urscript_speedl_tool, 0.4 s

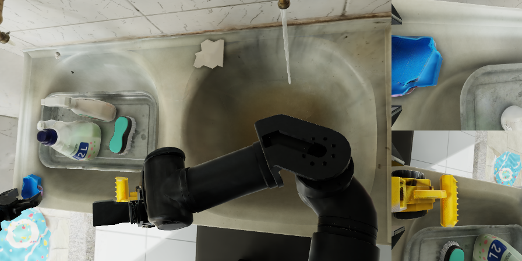R -390 752 -101, -57 82 -2, -5 -1 100, 75. L -862 843 -101, 3 93 38, 99 0 -10, 96. Camera 1077, -32 94 10, 95 32 0

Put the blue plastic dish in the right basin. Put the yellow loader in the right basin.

speedl(in_tool([0.000, 0.000, 0.003, 0.02, -0.01, 0.00]), a=5) # right
rq_move(255) # right
speedl(in_tool([0.002, 0.001, 0.001, 0.00, -0.01, 0.01]), a=5) # left
rq_move(171) # left
